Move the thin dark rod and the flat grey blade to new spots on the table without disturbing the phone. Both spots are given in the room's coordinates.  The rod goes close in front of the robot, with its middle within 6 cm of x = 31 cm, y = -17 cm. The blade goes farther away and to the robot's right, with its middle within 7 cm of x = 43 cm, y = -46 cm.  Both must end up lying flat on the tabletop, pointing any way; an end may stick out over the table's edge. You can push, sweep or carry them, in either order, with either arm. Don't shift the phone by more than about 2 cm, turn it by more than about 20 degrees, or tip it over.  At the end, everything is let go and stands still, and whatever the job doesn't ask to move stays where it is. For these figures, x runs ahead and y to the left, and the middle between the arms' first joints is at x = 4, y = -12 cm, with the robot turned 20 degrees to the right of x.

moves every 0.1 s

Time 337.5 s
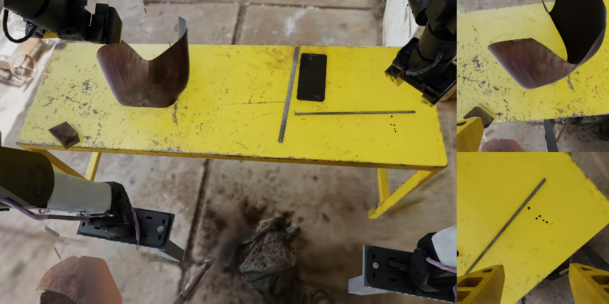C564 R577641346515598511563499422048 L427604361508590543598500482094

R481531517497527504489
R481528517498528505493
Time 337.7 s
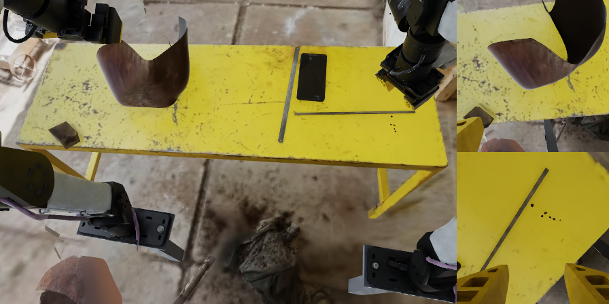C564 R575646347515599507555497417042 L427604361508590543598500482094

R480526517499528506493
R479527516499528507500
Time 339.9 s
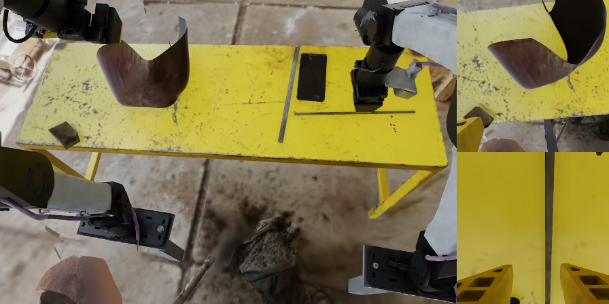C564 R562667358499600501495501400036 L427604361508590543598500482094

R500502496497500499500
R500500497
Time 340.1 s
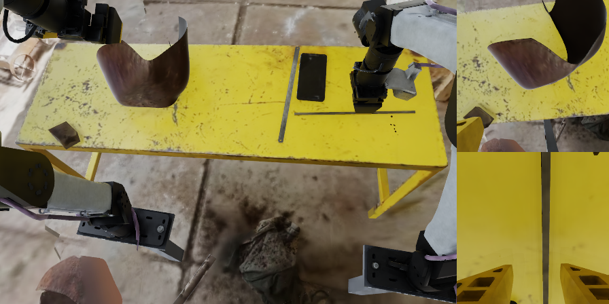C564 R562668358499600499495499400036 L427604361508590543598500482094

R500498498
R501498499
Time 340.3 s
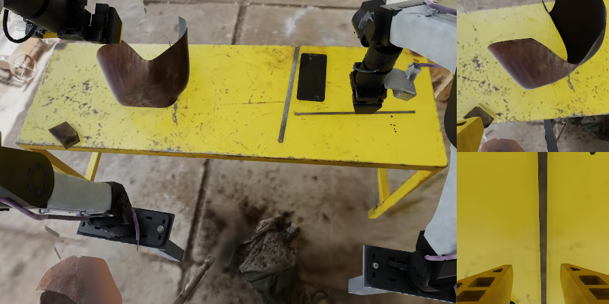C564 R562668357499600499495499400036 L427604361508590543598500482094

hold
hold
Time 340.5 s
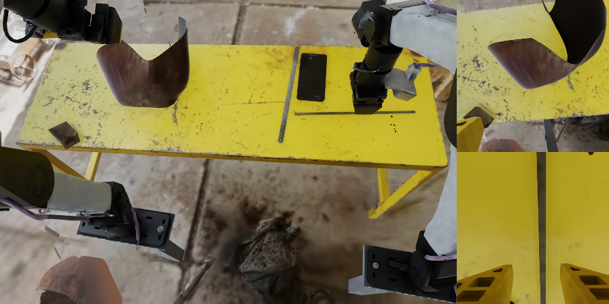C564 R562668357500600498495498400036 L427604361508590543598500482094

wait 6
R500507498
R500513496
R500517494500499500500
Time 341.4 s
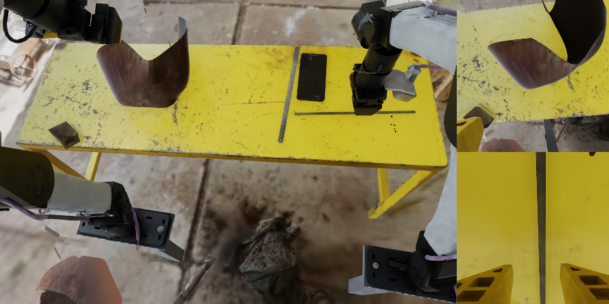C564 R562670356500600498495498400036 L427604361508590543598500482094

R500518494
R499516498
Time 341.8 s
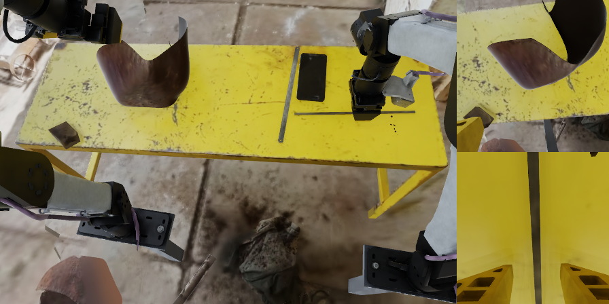C564 R562673356500600499495499400036 L427604361508590543598500482094

R499514499
R499516498
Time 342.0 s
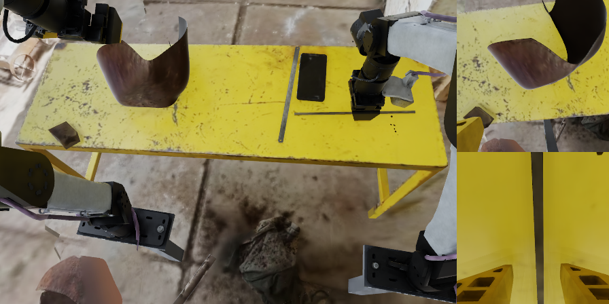C564 R562673356500600500495500400036 L427604361508590543598500482094

R499518497
R499516497
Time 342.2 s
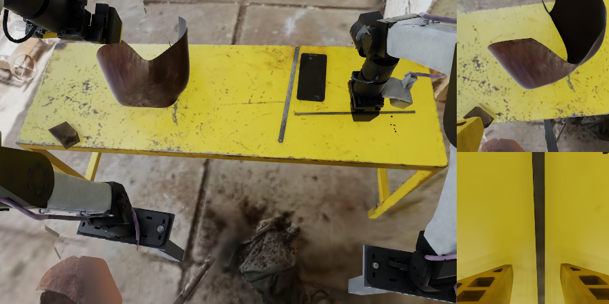C564 R562674356500600500495500400036 L427604361508590543598500482094

R499513496
R499512496
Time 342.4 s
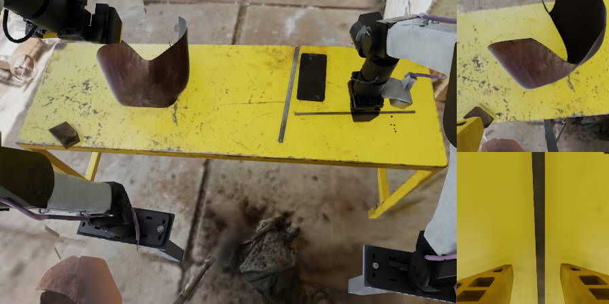C564 R562675356500600500495500400036 L427604361508590543598500482094

R499512496
R499512496
R499512496
R499512496
R499512496
R499512496499499500464
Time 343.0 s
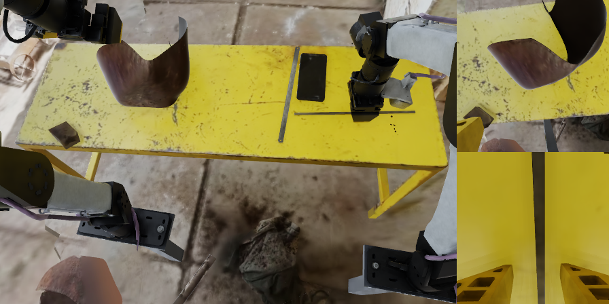C564 R562675356500600500495500400025 L427604361508590543598500482094

R499512496499499500464
R500512496498499500486
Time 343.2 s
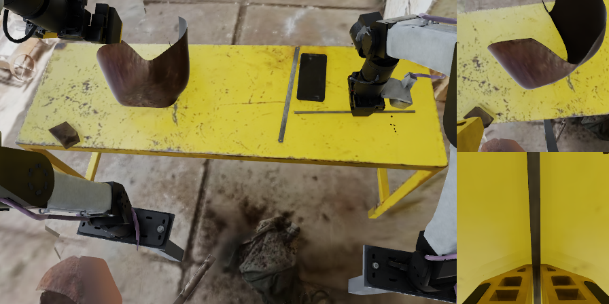C564 R562675356500600500495500400005 L427604361508590543598500482094

R500512495498499500495
R500512495498499500495
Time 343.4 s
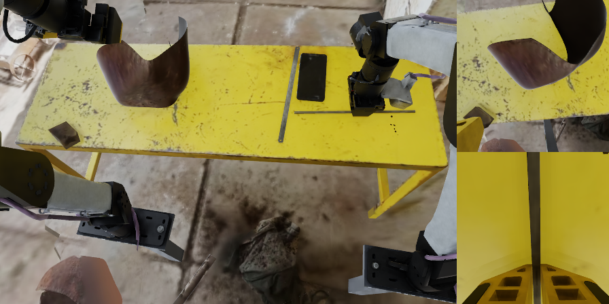C564 R562675356500600500495500400006 L427604361508590543598500482094

R500512496498499500495
R498500495
R497487495
R489474495
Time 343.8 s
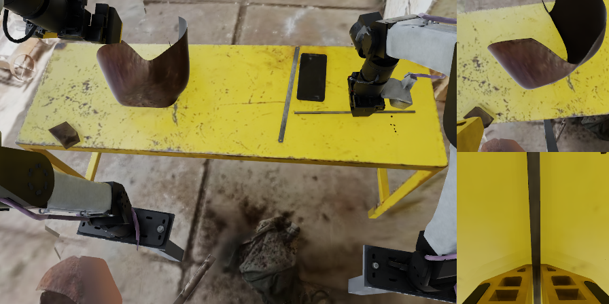C564 R562674356500600499496499400006 L427604361508590543598500482094

R482461495
R484465497
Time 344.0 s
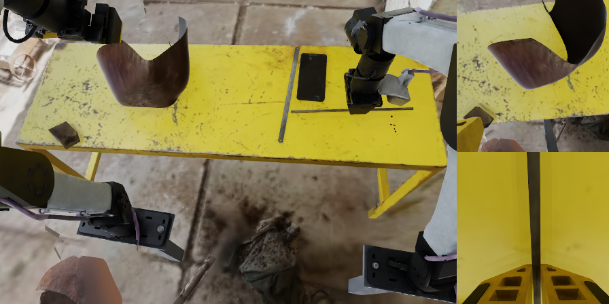C564 R560671356500600498497498400006 L427604361508590543598500482094

R492474497
R500483495
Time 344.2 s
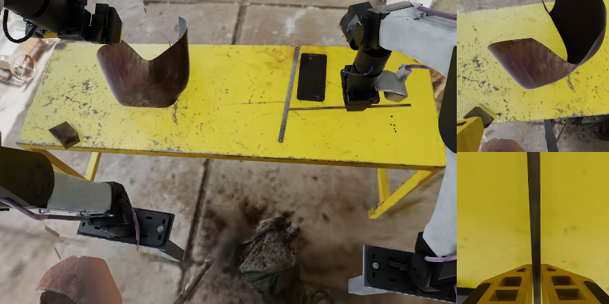C564 R557668356500600498498498400006 L427604361508590543598500482094

R501487496
R501487499
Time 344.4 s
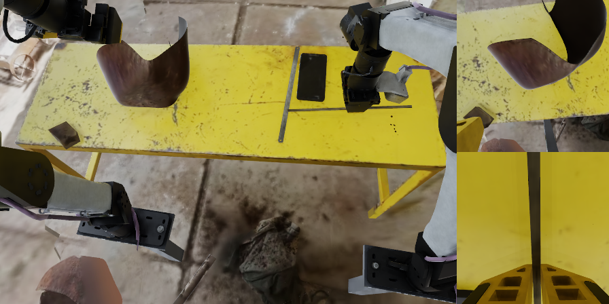C564 R557668355500600496498496400006 L427604361508590543598500482094

R501487500503501501495
R501488501503501501495
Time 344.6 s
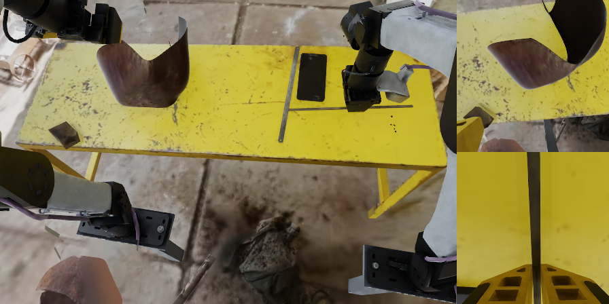C564 R557666355500600498497498400006 L427604361508590543598500482094

R500491502
R500497500
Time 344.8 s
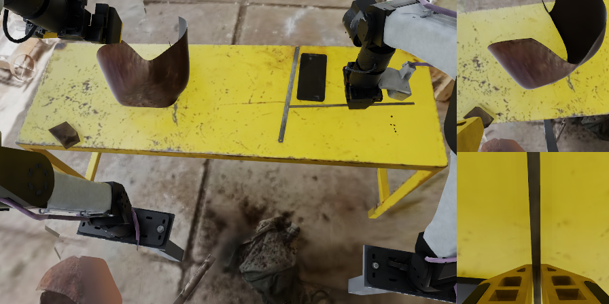C564 R557664355500600499497499400006 L427604361508590543598500482094

hold
hold
R499502501
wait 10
R491499499500494500495
R482498497500488500495
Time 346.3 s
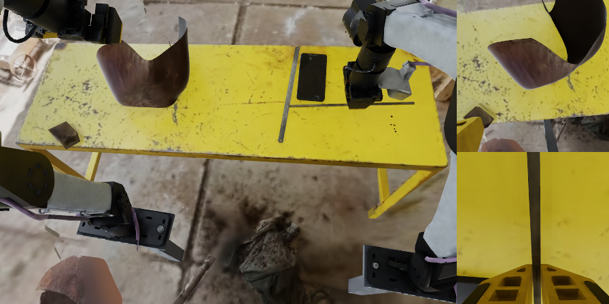C564 R557664355500600500498500400006 L427604361508590543598500482094

R473496496499481500495
R466496493499475500495
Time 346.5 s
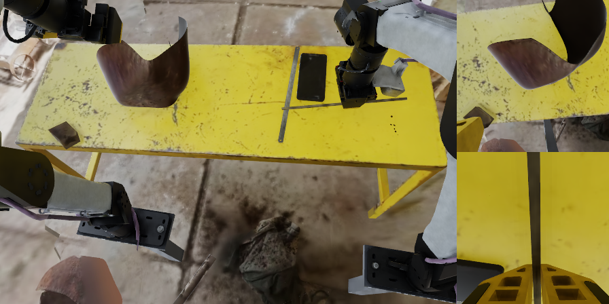C564 R553663355499600501504501400006 L427604361508590543598500482094

R464498491498472499495
R466500488497471499495
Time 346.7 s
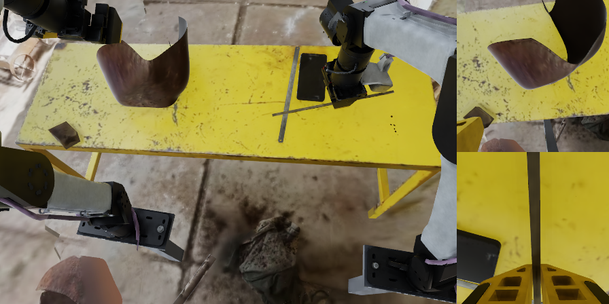C564 R546662355499600502521502402006 L427604361508590543598500482094

R467502488497471498494
R468502489497471498494
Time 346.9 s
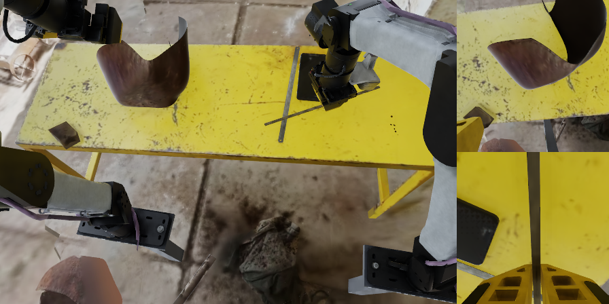C564 R540662354499600501534502406006 L427604361508590543598500482094

R467502489497471498494
R467502490497471498494
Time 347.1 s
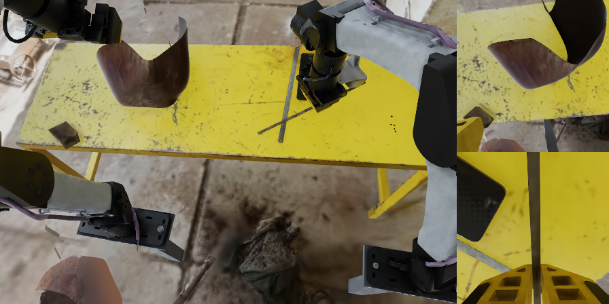C564 R534661353499600501547502412006 L427604361508590543598500482094

R468503489497471498494
R468504489497471498494
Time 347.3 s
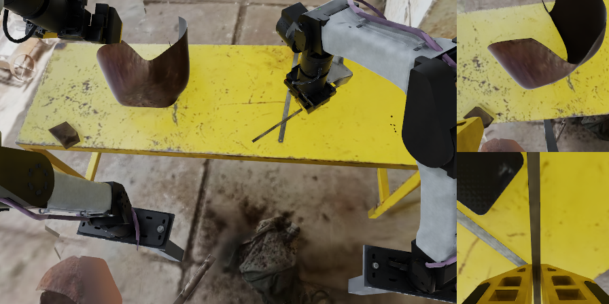C564 R529661353499600501556501417006 L427604361508590543598500482094

R469504489497471498494
R468505489498470498494
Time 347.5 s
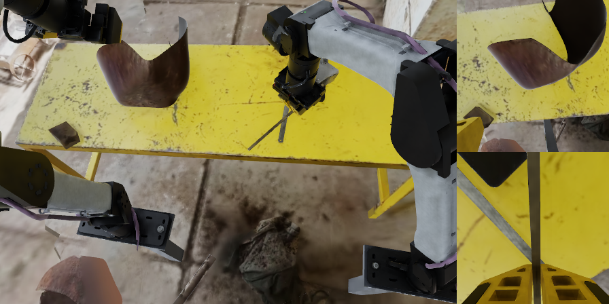C564 R522662352499600501570501428006 L427604361508590543598500482094

R468506489498470498494
R468507489498470498494
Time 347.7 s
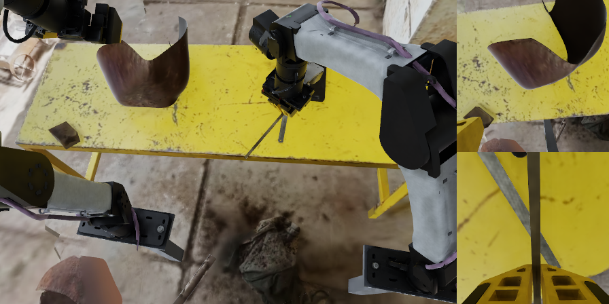C564 R516662351499600501579501439006 L427604361508590543598500482094

R468511489498470498494
R469513490498471498494
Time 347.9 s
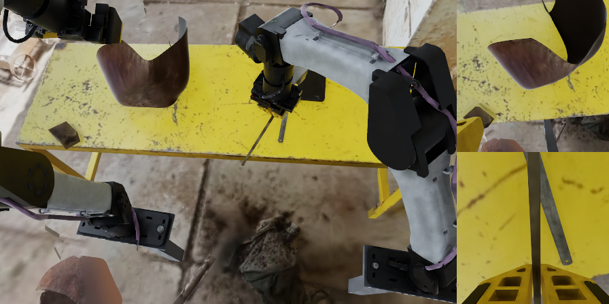C564 R510663350499600501587501451006 L427604361508590543598500482094

R480512491498479498494
R487516493498484498494
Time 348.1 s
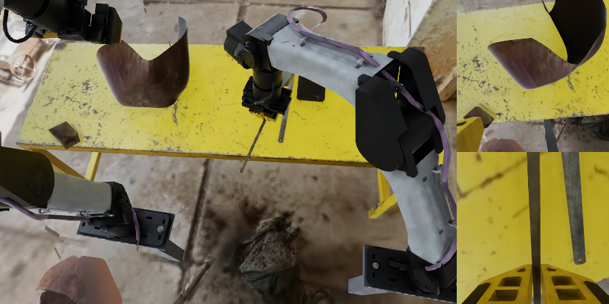C564 R507665349499600500591501459006 L427604361508590543598500482094

R492518494498488498494
R492521496499489499494
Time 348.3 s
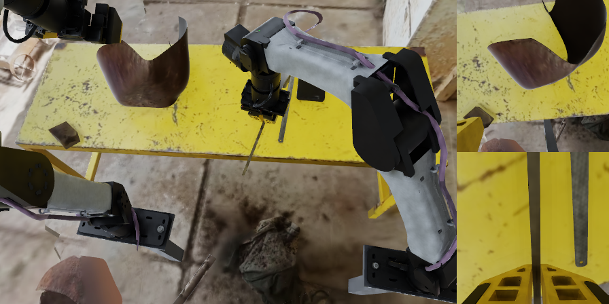C564 R506667348500600499593500465006 L427604361508590543598500482094

R490521497499490499494
R492516497500492500494
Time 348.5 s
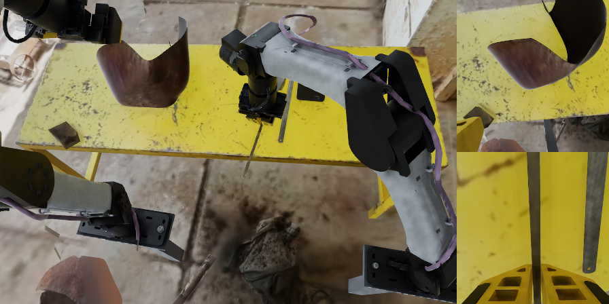C564 R504669348500600499595500468006 L427604361508590543598500482094

R496515497499494499494
R498514498499496500494
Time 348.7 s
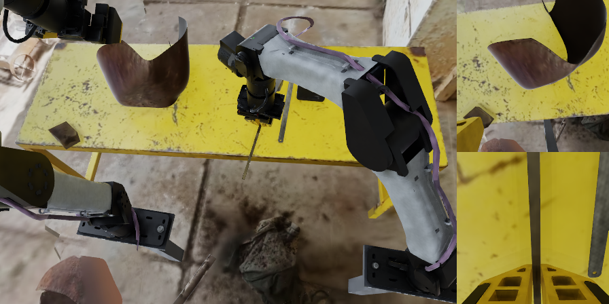C564 R504670348500600500595500470006 L427604361508590543598500482094

R499517497499497499494
R500517496499497499494
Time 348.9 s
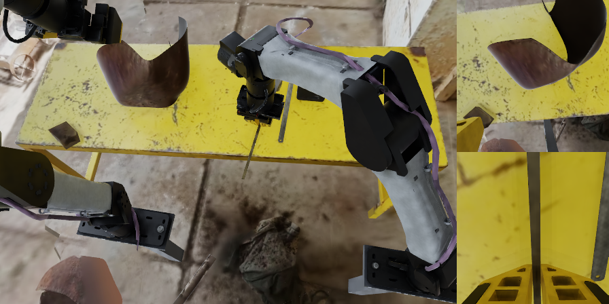C564 R503671349499600500595501470006 L427604361508590543598500482094

R501518495498497498494
R501519495498498498494
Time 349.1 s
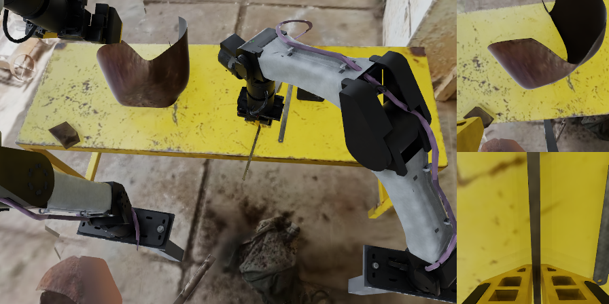C564 R503672348499600500596501470006 L427604361508590543598500482094

R501517495498498499494
R501515495498498499494
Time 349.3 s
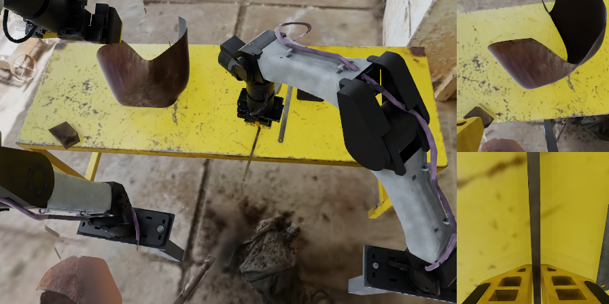C564 R503673348500600500596500470006 L427604361508590543598500482094

R501512495499498499494
R501510496
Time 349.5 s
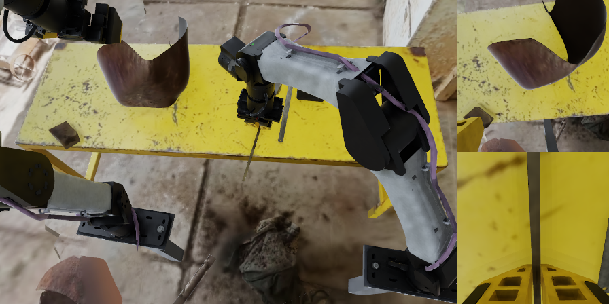C564 R503674348499600500596501470006 L427604361508590543598500482094

R501510495498498498494
R501508495498498498494
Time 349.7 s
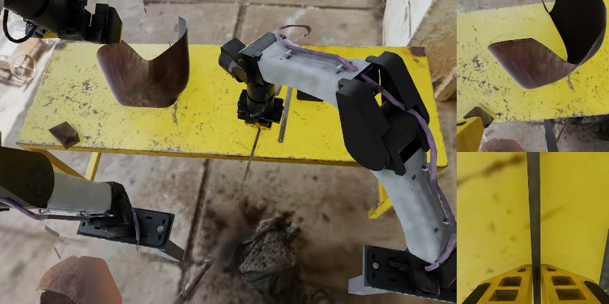C564 R503674348499600500596500471006 L427604361508590543598500482094

R501507495
R501506496
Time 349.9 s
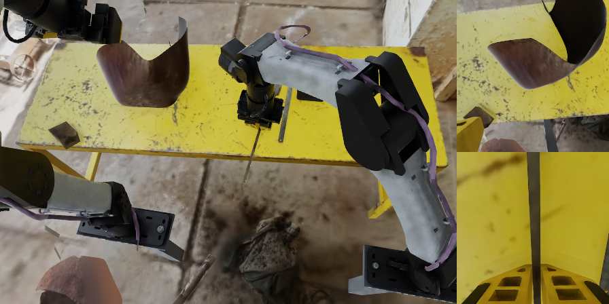C564 R503674348500600500596500471006 L427604361508590543598500482094

R501506496
R501502496499499499514
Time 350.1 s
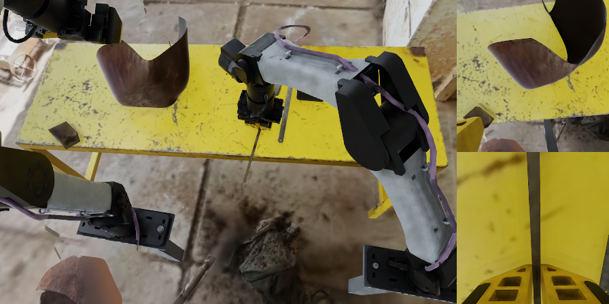C564 R503674348500600500596500471007 L427604361508590543598500482094

R501498496499499499506
R503486497499499499516
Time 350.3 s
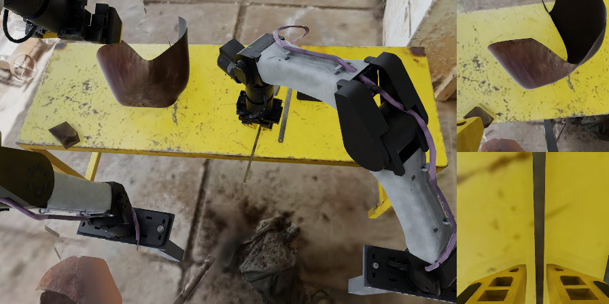C564 R503674348500600500596500472016 L427604361508590543598500482094

R506475499498500498508
R515471511499499499519
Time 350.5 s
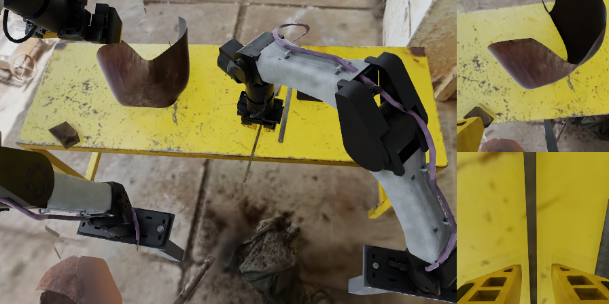C564 R503672347501600498596499473026 L427604361508590543598500482094

R524469522501499501513
R529477523500499500507
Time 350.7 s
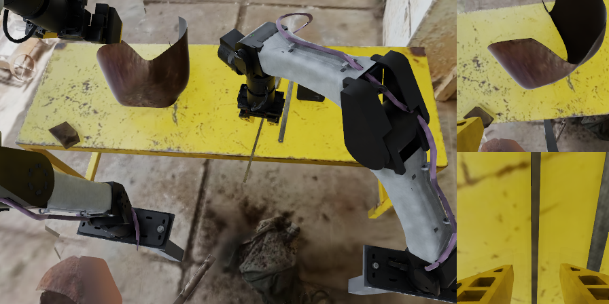C564 R505669350501600498597499475035 L427604361508590543598500482094

R535483525
R529484525
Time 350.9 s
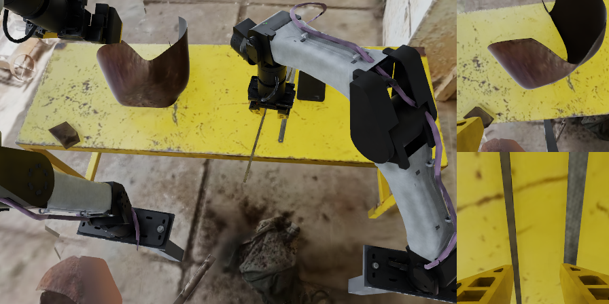C564 R510668353501600498596498474035 L427604361508590543598500482094

R524489522501498501500
R521492519
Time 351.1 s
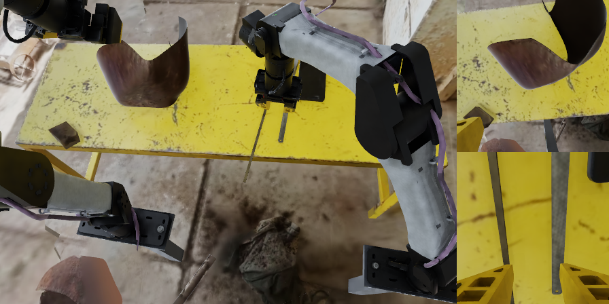C564 R514667357501600498597499475035 L427604361508590543598500482094

R517494516
R514496514
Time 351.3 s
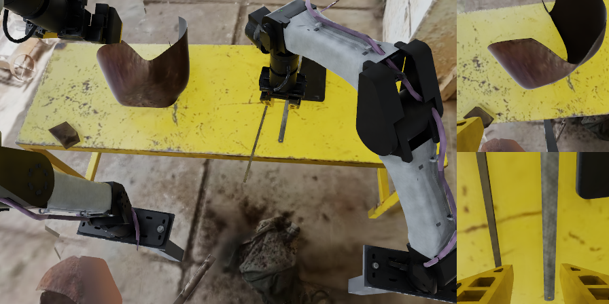C564 R516667358501600498597498476035 L427604361508590543598500482094

R511496512
R510497511
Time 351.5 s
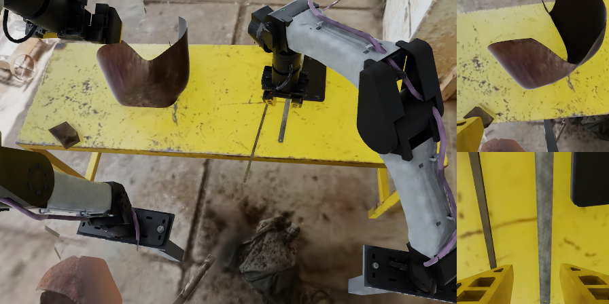C564 R518668359501600497597498476035 L427604361508590543598500482094

R510497511501500501500
R510497512
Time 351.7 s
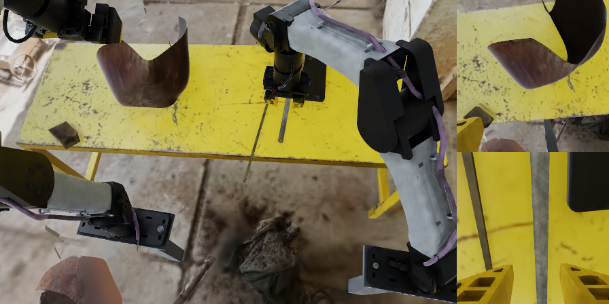C564 R519668360502600497597498477035 L427604361508590543598500482094

R509498513
R508497512
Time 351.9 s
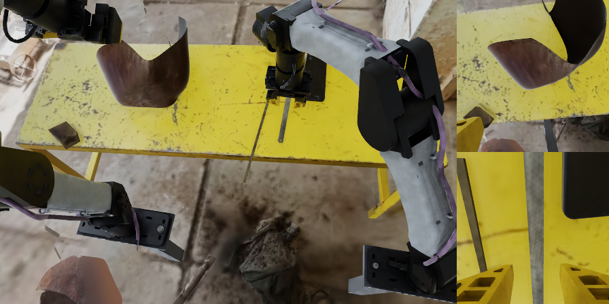C564 R520669360502600496597497477035 L427604361508590543598500482094

R505495510503501502500
R503493509503501502500
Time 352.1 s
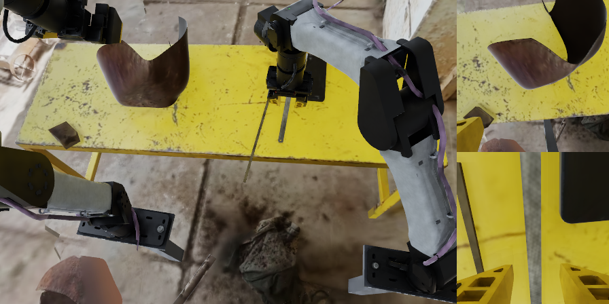C564 R520670361502600496597497478035 L427604361508590543598500482094

R503493509503501502500
R503493508503501501500
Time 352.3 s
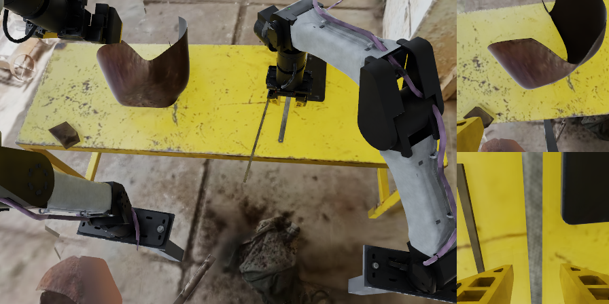C564 R520670361502600496598498478035 L427604361508590543598500482094

R503493508502502501500
R503493507502502501500
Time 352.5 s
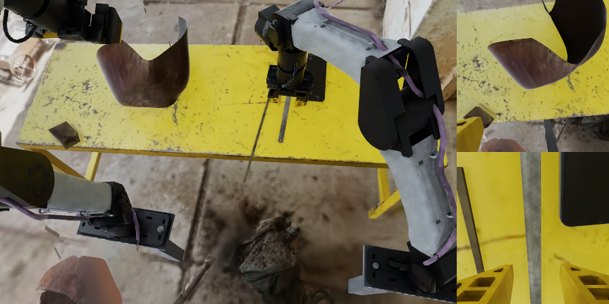C564 R521669362501600497597498477035 L427604361508590543598500482094

R502493506
R501496502
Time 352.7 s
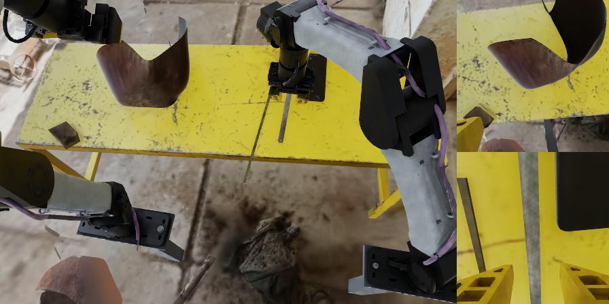C564 R521669363501600498597499477035 L427604361508590543598500482094

R500497500
R499497500
R500497500
